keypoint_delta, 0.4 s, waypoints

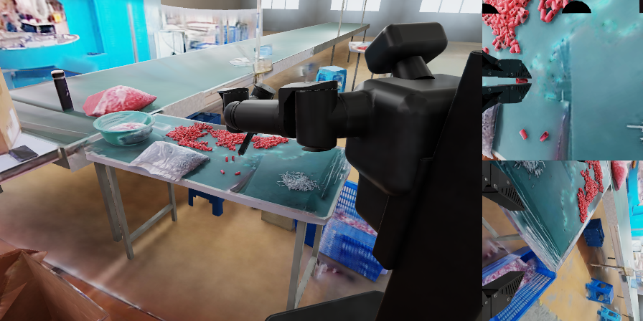R 522 530 1060, -33 61 72, 91 1 41, 108. L 10 588 1179, -37 92 13, -31 1 -95, 10. Camera 635, 0 47 88, 100 -1 0

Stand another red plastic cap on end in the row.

L506520494488493517484493497
